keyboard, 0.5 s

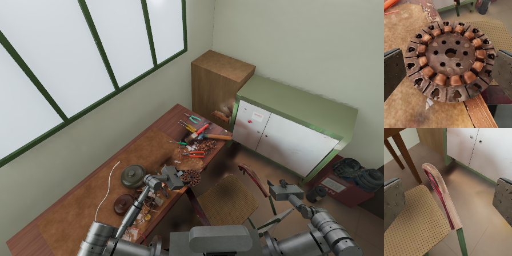R 487 1088 480, -4 63 77, 100 0 5, 78. L -66 1156 552, 65 67 36, 48 1 -88, 78. Camera 1222, -2 76 65, 100 2 0

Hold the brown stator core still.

R> a52 f43 w43 k2 q2 j4 L> a2 f1 w1
